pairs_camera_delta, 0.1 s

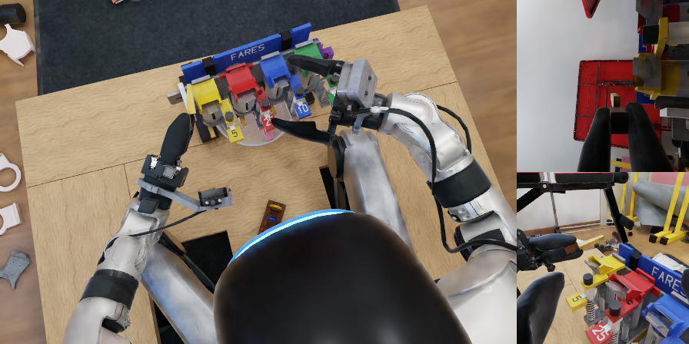R 42 -111 551, -96 -24 13, 26 -94 20, 85. L -108 -74 581, 37 -93 -4, -3 -5 100, 12. Camera 942, 0 -22 -97

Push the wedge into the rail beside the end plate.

R: position x=-11 y=+12 z=-5 rotation rx=+11.7 ry=+0.6 rz=-2.5 grip=-1 | L: position x=-15 y=+8 z=+33 rotation rx=-6.3 ry=+1.3 rz=-7.8 grip=-12
